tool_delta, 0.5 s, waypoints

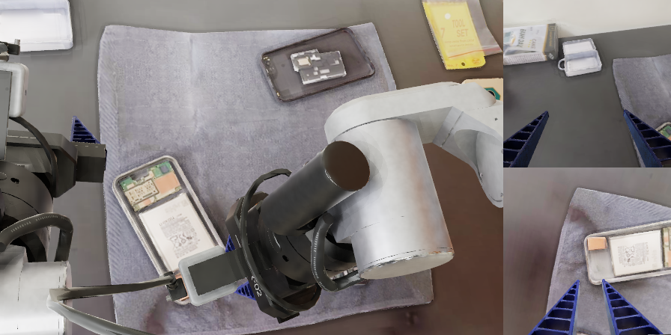R 151 660 139, -22 97 -9, -40 -1 92, 32. L -83 608 275, -3 58 81, 100 1 3, 103. Camera 705, 23 90 36, 97 -25 0

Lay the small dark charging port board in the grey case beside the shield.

R382463474494494530499
